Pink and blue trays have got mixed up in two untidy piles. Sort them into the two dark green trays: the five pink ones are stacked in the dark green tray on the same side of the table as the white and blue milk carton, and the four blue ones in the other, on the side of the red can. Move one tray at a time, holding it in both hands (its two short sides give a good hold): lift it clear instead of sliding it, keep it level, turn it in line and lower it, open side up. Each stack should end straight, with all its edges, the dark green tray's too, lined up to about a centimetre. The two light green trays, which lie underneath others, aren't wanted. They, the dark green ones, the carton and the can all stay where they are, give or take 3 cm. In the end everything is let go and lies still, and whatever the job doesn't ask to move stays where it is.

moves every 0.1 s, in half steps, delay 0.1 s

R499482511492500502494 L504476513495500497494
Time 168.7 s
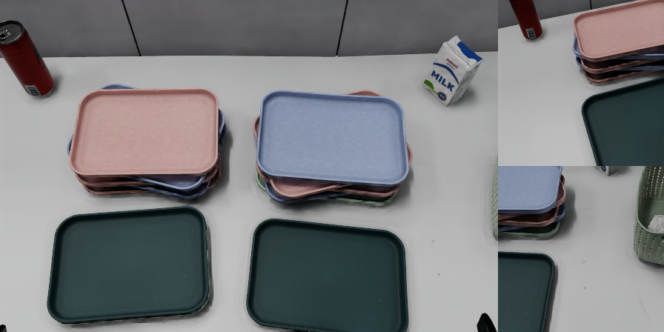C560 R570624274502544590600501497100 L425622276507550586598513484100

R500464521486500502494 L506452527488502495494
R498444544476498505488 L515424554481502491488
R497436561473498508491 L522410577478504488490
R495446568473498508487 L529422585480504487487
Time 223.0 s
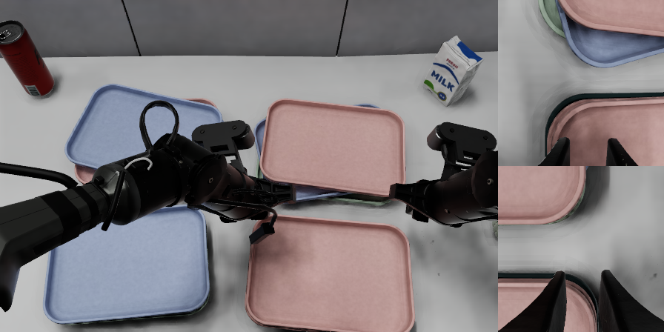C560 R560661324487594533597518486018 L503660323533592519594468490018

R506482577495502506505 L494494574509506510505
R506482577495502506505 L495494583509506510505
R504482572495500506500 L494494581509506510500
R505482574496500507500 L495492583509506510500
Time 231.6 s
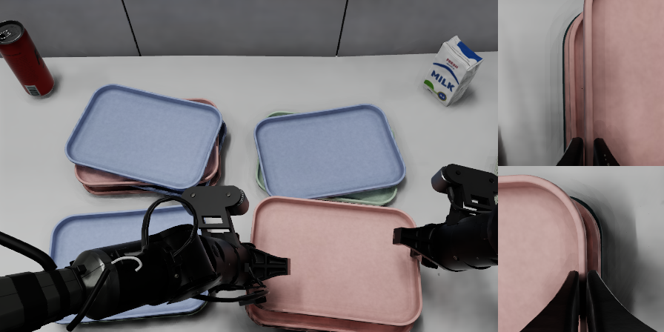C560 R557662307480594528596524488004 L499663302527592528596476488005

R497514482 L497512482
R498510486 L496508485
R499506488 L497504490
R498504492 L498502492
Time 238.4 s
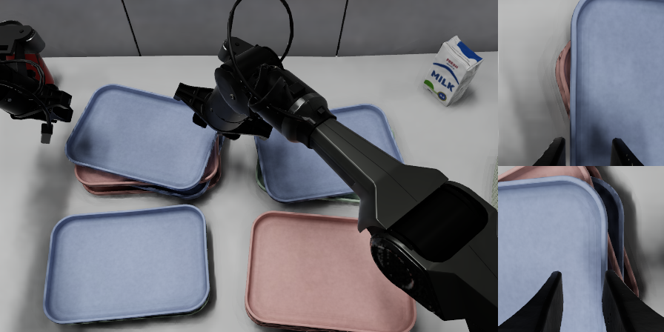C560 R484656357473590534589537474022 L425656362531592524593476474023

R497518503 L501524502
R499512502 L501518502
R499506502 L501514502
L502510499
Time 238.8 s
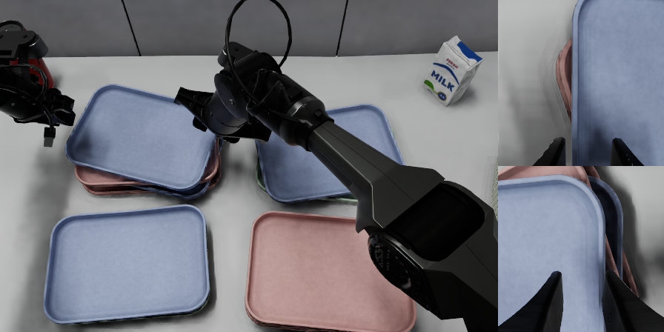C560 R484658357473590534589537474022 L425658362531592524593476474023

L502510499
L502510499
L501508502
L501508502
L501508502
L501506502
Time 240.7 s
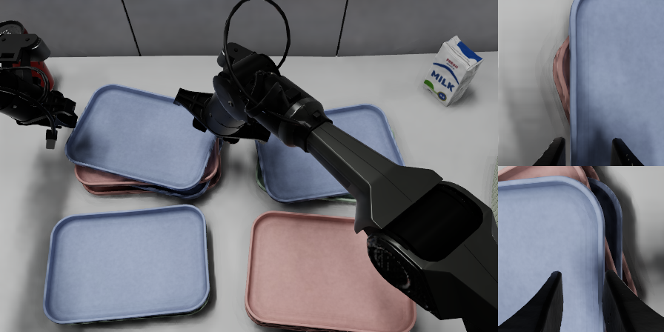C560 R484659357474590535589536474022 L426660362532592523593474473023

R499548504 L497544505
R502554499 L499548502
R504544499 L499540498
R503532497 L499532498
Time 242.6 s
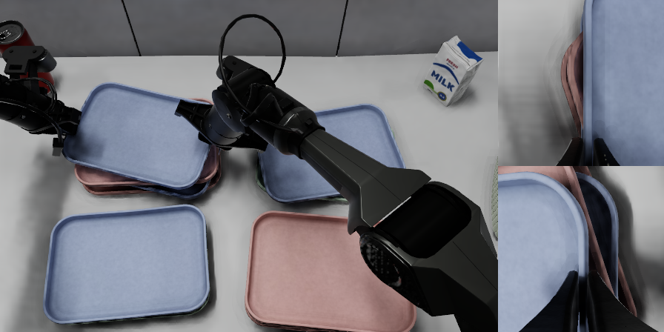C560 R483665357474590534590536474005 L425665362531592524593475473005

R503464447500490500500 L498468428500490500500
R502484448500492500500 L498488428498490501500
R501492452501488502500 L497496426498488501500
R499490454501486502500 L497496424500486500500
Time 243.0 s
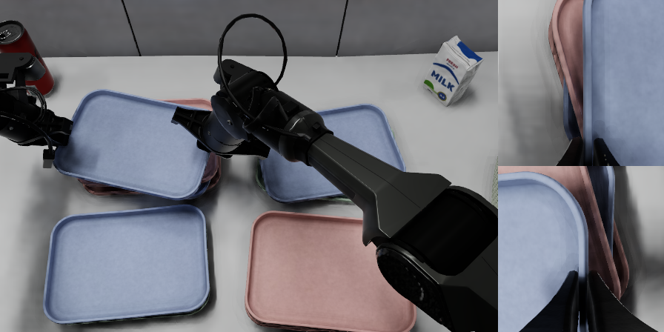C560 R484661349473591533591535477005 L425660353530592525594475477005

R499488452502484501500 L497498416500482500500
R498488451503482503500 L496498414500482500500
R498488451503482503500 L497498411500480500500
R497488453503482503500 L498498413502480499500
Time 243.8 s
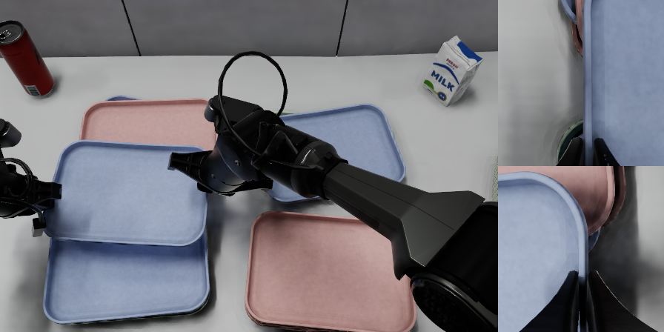C560 R483661332467591526594535496004 L425660323525592530597475497005

R495490445501484504500 L497502411500482500500
R495490447501486502500 L498504415500484500500
R496490464501490502500 L497502440500488500500
R497490468501494504500 L498504451501492502500
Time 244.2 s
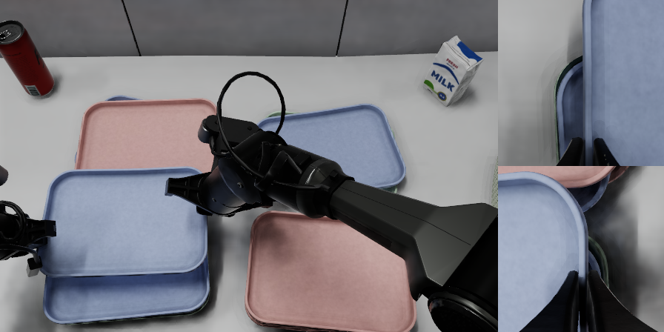C560 R482661324465591523594535504004 L425660311523592532597474504005

R497492468 L497504455
R498494465501496504500 L497506455501496502500
R499494469 L497506459
R499492475 L497506468
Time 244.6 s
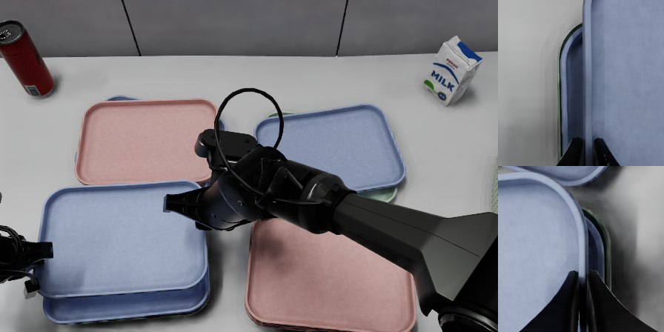C560 R481662319464591523593535507004 L425661304522592533596474507005

R499496482 L497510476
R501500487 L497514482
R502502491 L498516486
R500504494 L499518490501498502500
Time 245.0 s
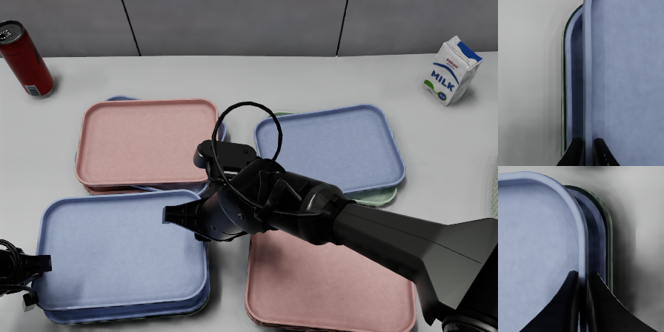C560 R481663316464591522593535507004 L425662301522592532596474508005

R501504496 L497518490
R501502496 L498516492
L496512495
R500496500 L497510497
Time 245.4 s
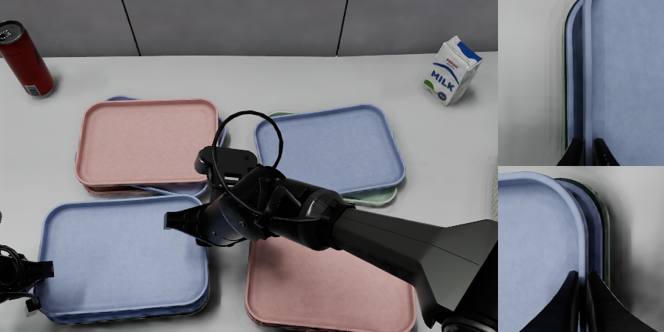C560 R481665315464591522593535507004 L425664300522592533596474508005

R500494500 L497508497
R500494500 L497508497
R500494500 L497508497
R500494500 L497508497
R500494500 L497508497
R500494500 L497508497
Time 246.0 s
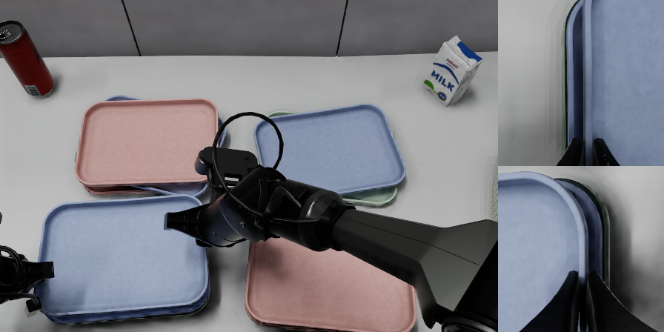C560 R481665316464590523593535508004 L425664300522592533596474508005

R500494500 L495506497
R499492502 L496504499
R499492502 L496504499
R499492502 L496504499
R498492501 L496502499
R498492501 L496502499
R498492501 L496502499
R499492502 L496502499
R499492502 L496502499
R499492502 L496502499
R498492501
R498492501
R498494501
R498494501
R497504503 L496512499
R495514506501498502500 L496522499
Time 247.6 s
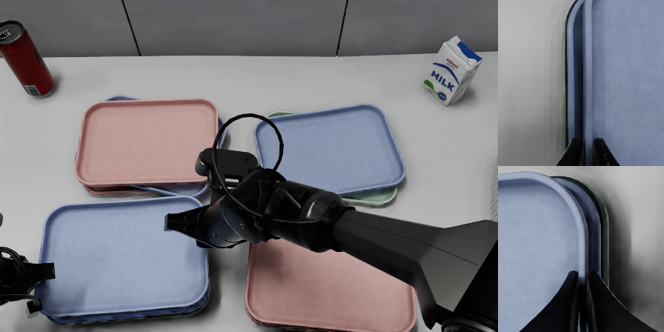C560 R481666315464591523593535507004 L425664300522592533596474508005

R495522506 L496526499
R497524505 L496526501
R498520507 L496520501
R498514509 L496516501
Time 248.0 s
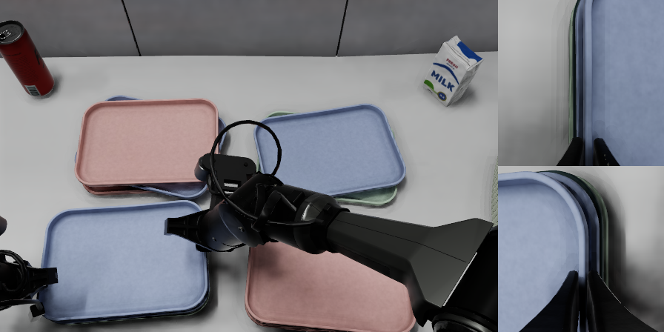C560 R481669315464591522593536507005 L425669299521592533596475508005

R500508508502498501515 L498508501500498500515
R500504506502498499515 L500504500500498500514
R503504503502498499510 L502502499500500500509
R504508501 L510498497
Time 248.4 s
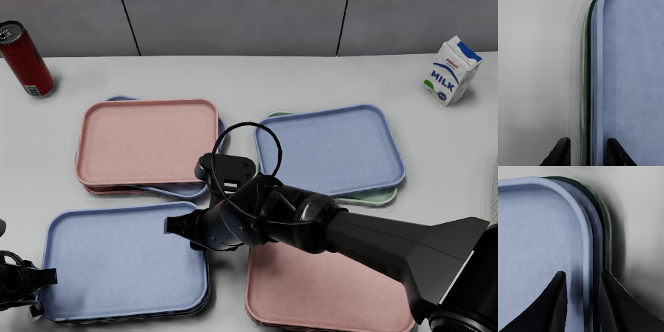C560 R480669316462590523593537507018 L423670300519592534597477510018

R504508501 L512498497
R504510499 L512498497
R506490498 L512476497
R506470498 L512456497
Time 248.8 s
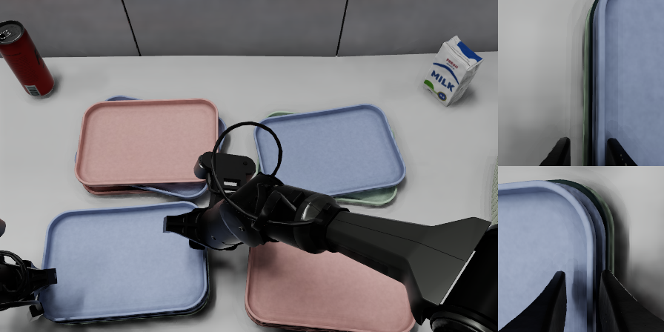C560 R480668316461589523592538508018 L423670300518592534597477510018

R506454507 L513440509498502494500
R509450516498498494500 L516432518498504494500
R514466540500500492500 L518446543496504493500
R517484560502502491500 L522462562494506493500
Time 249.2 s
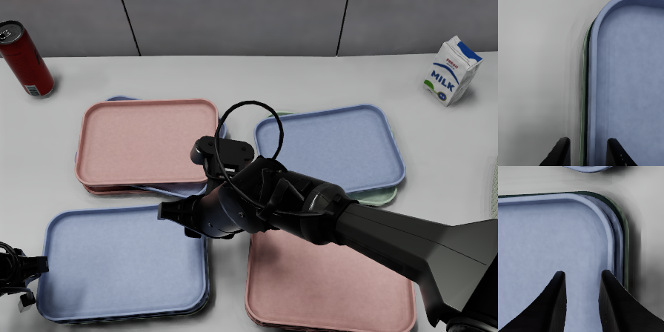C560 R479660318460588524592539508018 L422663303518592534597477511018

R518502555502500491500 L520478557494506495500
R519516557502500487500 L522486560492508494500
R517522560502500487500 L521486567490508495500
R515520554502500487500 L522486562492508494500
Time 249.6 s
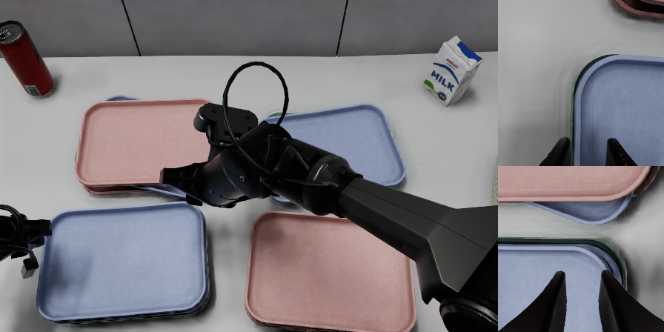C560 R480655328461588528592539506018 L422660314519593532597477510018

R518518555502500487500 L523486564490508495500
R517518553504500486500 L524486568490510495500
R517518553504500486500 L522486571488510495500
R517520553502500487505 L521486573490508495505
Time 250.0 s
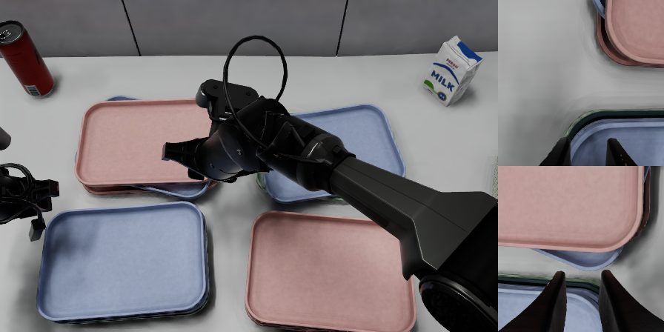C560 R481654338463587532593537505018 L423659326520594529597477509018

R517520553502502487505 L522484575490508495506
R517520553503502489500 L522484577490508495500
R515522539501500489500 L522484556491508496500
R517520543501500489500 L524486555491508496500
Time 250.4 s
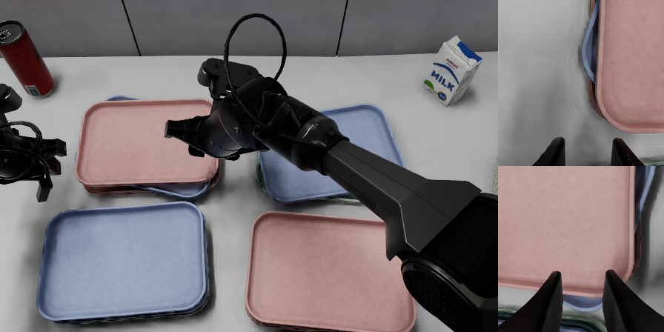C560 R481653347465587536593536505023 L423659340521594526597476508023

R515520552501500487500 L523484560491508496500
R516520556501500487500 L523482566491508496500
R517522543499500488500 L522484548493506496500
R517528537499498488500 L523488537493506496500
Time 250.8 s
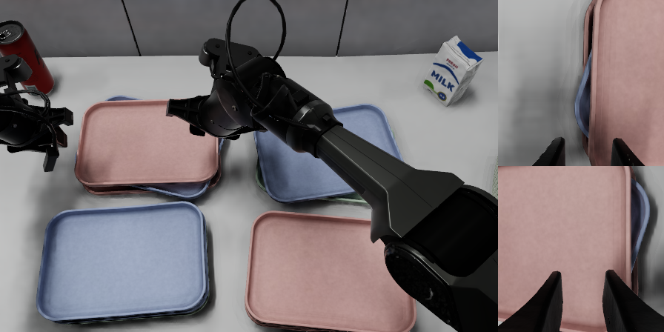C560 R482652355467586539594535504023 L423659352521595523597476507023

R516534533497498490500 L523492531493506496500
R514536533497498490500 L525494528494506495500
R514534525497498490500 L523492516495506497500
R512540513495496491500 L523498506495506497500
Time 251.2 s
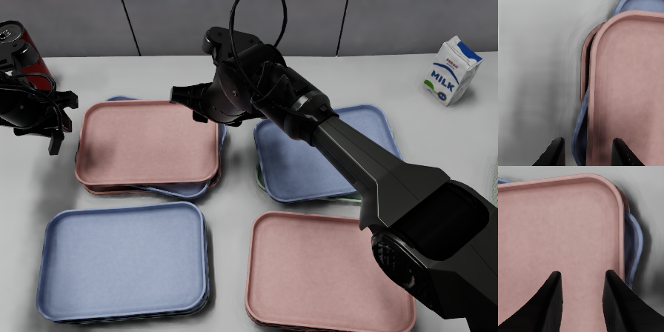C560 R483653361468586540594534504023 L424660359522595522597476507023

R511542503495496491500 L522502498495506497500
R510544499495496491500 L521504494497504497500
R508546500496498493500 L521504494497504497500
R508548500496498493500 L522504496
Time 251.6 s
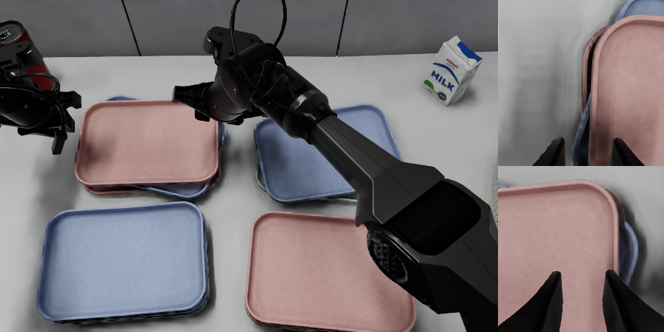C560 R483655362469586540594533504023 L424662360522595520597476507023

R507550502496498493500 L522506496497504497500
R507546502496498493500 L522504496497504497500
R508540500496498495500 L524498495499506496500
R508532500496498495500 L523494493499506496500
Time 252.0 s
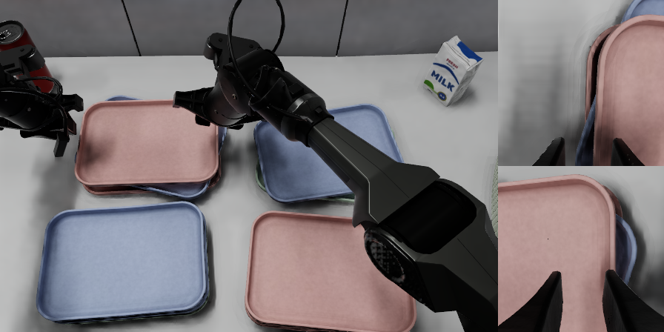C560 R483659362469587539595532504023 L424665360521596520597477508023

R508528500498498494500 L523490493499506496500
R506524500496498495500 L523488493499506496500
R506524500496498495500 L523488493499504496500
R506524500496498495500 L523488493499504496500
R508524500496498495500 L523488493499506496500
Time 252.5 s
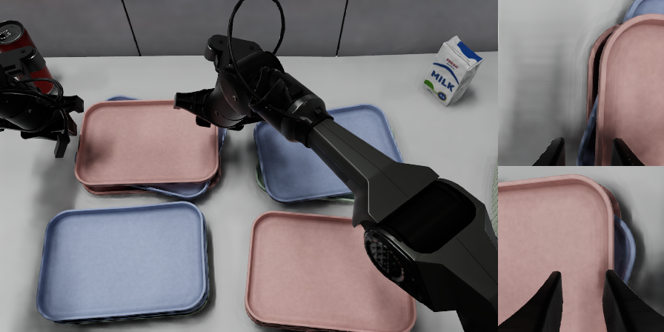C560 R483659363469587539595532504023 L424665360521596520597477507023

R508524498496498495500 L523488493499506496500
R506520498 L523486493499506496500
R506518498 L523486493499504496500
R505518496 L523486493499504496500
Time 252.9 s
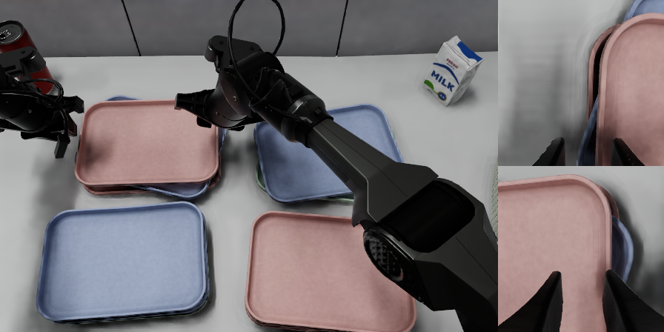C560 R483660363469587539595532504023 L424665360521596520597477507023

R505518496 L523486493499504496500
R505518496 L524486495499506496500
R505518496 L524486495499506496500
R505518496 L519486494499504496500
R505518496 L517486495
R505516496 L515486496
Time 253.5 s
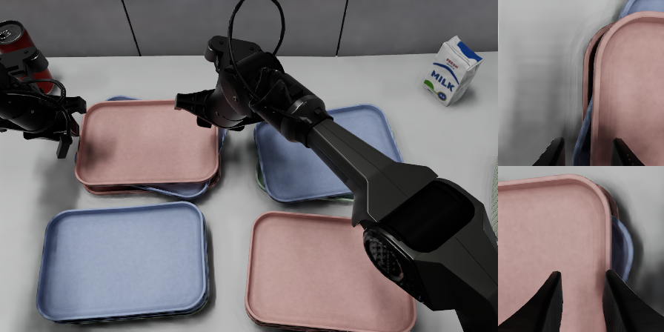C560 R483660363469587539595532504023 L424665360521596520597477507023

R506514498 L515486496
R504508499 L515486496
R502504499 L515486496
L515486496
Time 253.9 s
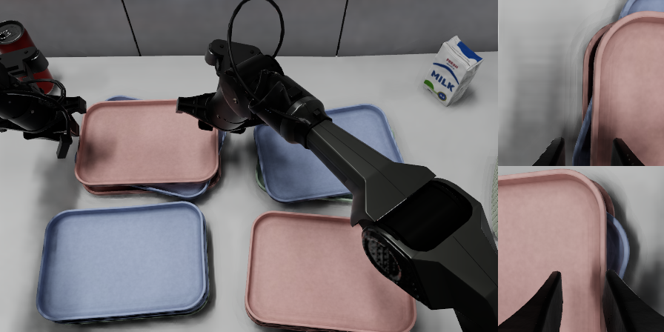C560 R484662363470588538595531504023 L425665360522596520597477507023

L513488496
L510488497
L504490499
L502492501
